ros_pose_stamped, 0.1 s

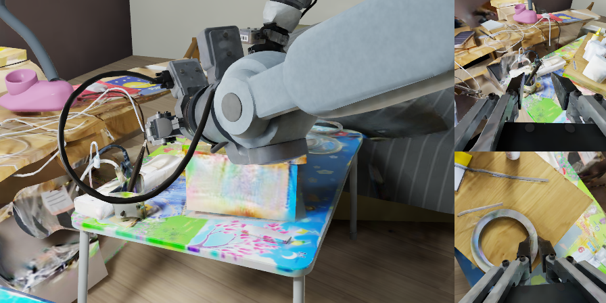R 553 -158 120, 20 36 -91, 85 -53 -2, 12. L 598 207 182, 67 -62 -41, -68 -73 0, 38. Camera 296 880 457, 27 -88 -38, -96 -29 1
right_pose: {position: {x: 0.5532, y: -0.1583, z: 0.1201}, orientation: {x: -0.855, y: -0.473, z: -0.180, w: 0.110}}
right_gripper: {position: 0.0118}
left_pose: {position: {x: 0.5978, y: 0.2069, z: 0.1820}, orientation: {x: 0.783, y: -0.306, z: 0.504, w: 0.199}}
left_gripper: {position: 0.0381}

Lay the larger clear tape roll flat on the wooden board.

right_pose: {position: {x: 0.5540, y: -0.1591, z: 0.1201}, orientation: {x: -0.854, y: -0.474, z: -0.184, w: 0.109}}
right_gripper: {position: 0.0282}
left_pose: {position: {x: 0.5977, y: 0.2070, z: 0.1819}, orientation: {x: 0.782, y: -0.306, z: 0.505, w: 0.198}}
left_gripper: {position: 0.0383}
